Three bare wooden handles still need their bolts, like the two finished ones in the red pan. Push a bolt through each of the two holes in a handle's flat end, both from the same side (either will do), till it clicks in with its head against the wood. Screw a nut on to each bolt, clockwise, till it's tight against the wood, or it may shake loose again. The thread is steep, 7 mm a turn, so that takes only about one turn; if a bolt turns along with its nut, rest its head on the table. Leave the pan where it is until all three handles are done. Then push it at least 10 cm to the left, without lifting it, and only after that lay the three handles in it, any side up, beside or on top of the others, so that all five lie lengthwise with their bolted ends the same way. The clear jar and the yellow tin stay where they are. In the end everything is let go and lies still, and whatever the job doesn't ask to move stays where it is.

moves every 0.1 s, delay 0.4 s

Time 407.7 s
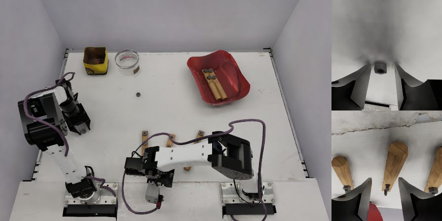C561 R497737317517597517403513520045 L403747360499600500585501552042

R475497500505500511500 L502502496
R475498499505500511500 L502502496
R475496499504500511500 L502503496
R476495501504500511500 L502502496
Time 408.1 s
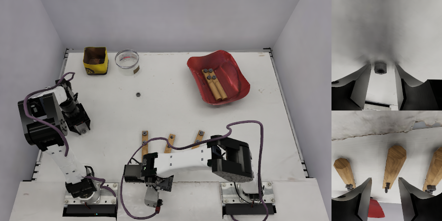C561 R497737315517596521403512521045 L403747360499600500585501552042

R478493502504500511500 L502502496
R477492503503500511500 L502502496
R478492502503499511500 L502503496
R478492502503499511500 L502502496
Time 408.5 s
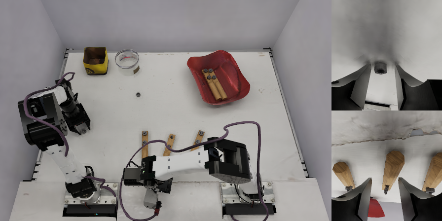C561 R496738314517596522403512522045 L403747360499600500585501552042

R480492502503499510500 L502502496
R484492501502500508500 L502503496
R489492501501500506500 L502502496
R492492501500500504500 L502503496
